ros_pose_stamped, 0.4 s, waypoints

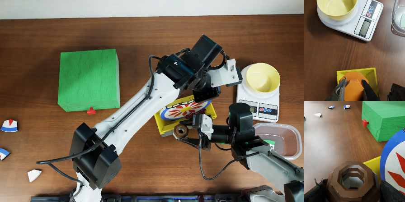R 220 -47 117, 16 94 -31, 98 -18 -1, 47. L 326 -139 220, 14 -58 -80, -98 -17 -5, 18. Camera 28 40 906, 35 1 -94, -1 -100 -1
right_pose: {position: {x: 0.2201, y: -0.0469, z: 0.1171}, orientation: {x: -0.623, y: -0.516, z: -0.448, w: 0.381}}
right_gripper: {position: 0.0469}
left_pose: {position: {x: 0.3265, y: -0.1388, z: 0.2196}, orientation: {x: 0.722, y: -0.615, z: 0.256, w: 0.186}}
left_gripper: {position: 0.0176}

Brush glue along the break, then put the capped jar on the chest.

right_pose: {position: {x: 0.2202, y: -0.0469, z: 0.1171}, orientation: {x: -0.623, y: -0.516, z: -0.448, w: 0.381}}
right_gripper: {position: 0.0359}
left_pose: {position: {x: 0.3194, y: -0.1304, z: 0.2467}, orientation: {x: 0.719, y: -0.618, z: 0.256, w: 0.190}}
left_gripper: {position: 0.0044}
